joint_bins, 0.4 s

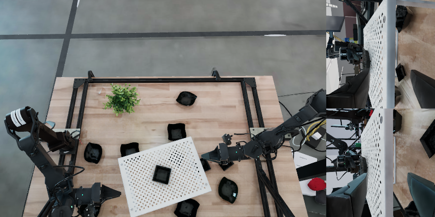R joints 31 59 9 33 27 94, -88 -163 158, -5 97 -26, 8 -25 -96, 45. L joints -65 90 35 17 -63 52, -228 183 159, 6 -97 -26, -7 25 -97, 46. Camera -292 2 1054, 43 1 -90, 0 -100 -1

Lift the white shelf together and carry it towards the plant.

120 144 131 141 119 126 140 135 133 128 142 134 136 142
